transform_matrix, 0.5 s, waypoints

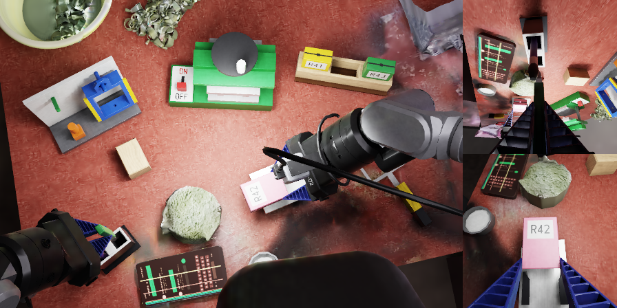R 316 -80 56, -18 63 -75, 96 27 0, 54. L 249 235 159, 22 -37 -91, 87 50 1, 16. Camera 133 36 1120, 23 -3 -97, -12 -99 0
right matrix: -0.203 0.963 -0.179 0.316 0.724 0.270 0.634 -0.080 0.659 -0.001 -0.752 0.056; gripper: 0.054
left matrix: -0.450 0.866 0.218 0.249 0.785 0.500 -0.365 0.235 -0.425 0.007 -0.905 0.159; gripper: 0.016

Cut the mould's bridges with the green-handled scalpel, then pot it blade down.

right matrix: -0.202 0.964 -0.175 0.317 0.725 0.267 0.635 -0.081 0.658 0.002 -0.753 0.055; gripper: 0.013
left matrix: -0.459 0.863 0.212 0.245 0.780 0.505 -0.368 0.234 -0.425 -0.004 -0.905 0.159; gripper: 0.000
